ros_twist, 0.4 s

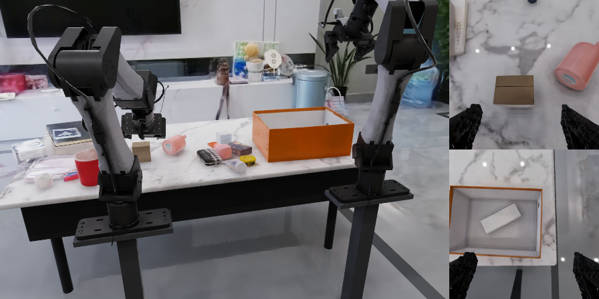R 277 -355 313, 51 1 -86, -1 -100 -1, 94. L 330 254 98, 74 3 -67, -4 -100 -9, 79. Camera -694 234 456, 90 -20 -38, -22 -97 -1

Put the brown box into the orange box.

right_twist: {linear: {x: 0.000, y: 0.000, z: 0.000}, angular: {x: 0.00, y: 0.00, z: 0.00}}
right_gripper: {position: 0.094}
left_twist: {linear: {x: -0.008, y: 0.025, z: -0.012}, angular: {x: -0.05, y: 0.00, z: 0.05}}
left_gripper: {position: 0.079}
